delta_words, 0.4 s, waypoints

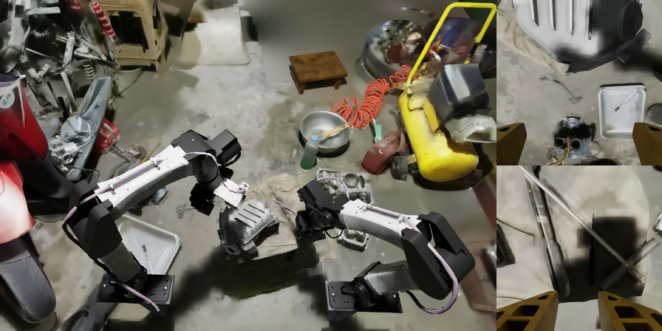R 204 915 397, -12 96 27, 98 7 17, 28. L -79 767 418, 11 99 8, -44 12 -89, 78. Camera 985, 1 83 56, 100 -2 0

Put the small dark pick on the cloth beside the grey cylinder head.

R right 9 down 2 away 10 tipnear 4 tipright 1 open 1 L down 10 tipnear 1 tipleft 2 open 1
